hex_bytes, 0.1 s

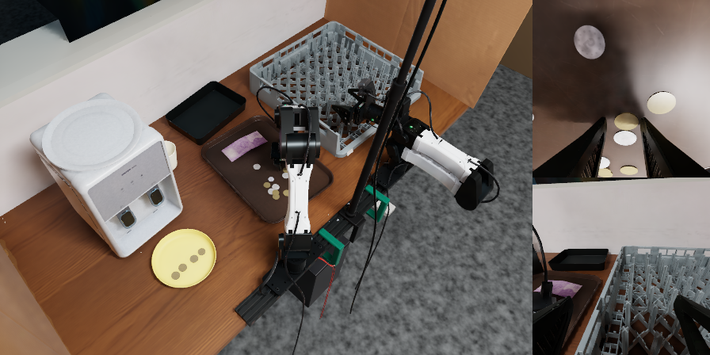R 259 946 1023, -78 8 63, 63 2 78, 93. L 75 1116 873, -1 100 -2, 100 0 -7, 32. Camera 1134, 1 80 60, 100 -1 0

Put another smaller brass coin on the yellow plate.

8008008008008008000007FF7FB801800800800B60
